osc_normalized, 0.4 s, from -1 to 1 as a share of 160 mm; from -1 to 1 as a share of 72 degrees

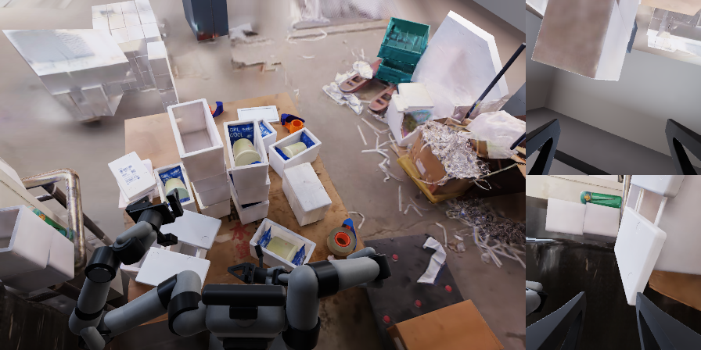R 190 67 252, 18 98 -10, 15 -12 -98, 42. L 278 249 646, 94 3 -35, -13 95 -28, 89. Camera -151 -27 1382, 57 -1 -82, 1 -100 2

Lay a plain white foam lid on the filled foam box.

[-0.079, 0.111, 0.004, 0.044, 0.051, -0.016, 0.05, 0.000, 0.000, 0.000, 0.000, 0.000, 0.000, -0.98]
